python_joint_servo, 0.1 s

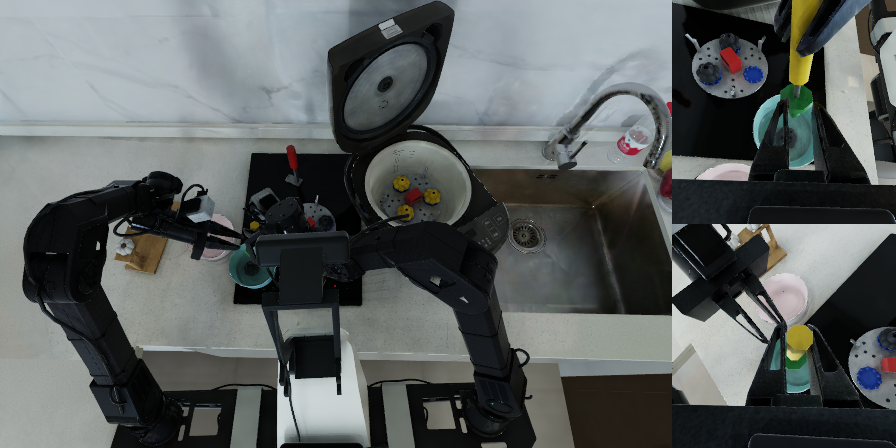R joints 63 113 -76 -17 -16 10, 312 122 411, 50 67 -54, 64 -71 -29, 17. L joints -3 104 -72 45 -59 83, 303 168 371, -11 -87 -49, -98 2 20, 17. Camera 20 -43 1116, 39 0 -92, -3 -100 -1
right.servo_j([1.101, 1.980, -1.324, -0.303, -0.276, 0.170])
right.gripper.move(0.017)
left.servo_j([-0.058, 1.813, -1.250, 0.782, -1.031, 1.456])
left.gripper.move(0.017)

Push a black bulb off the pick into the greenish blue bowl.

right.gripper.move(0.000)
left.servo_j([-0.058, 1.813, -1.261, 0.794, -1.031, 1.460])
left.gripper.move(0.016)
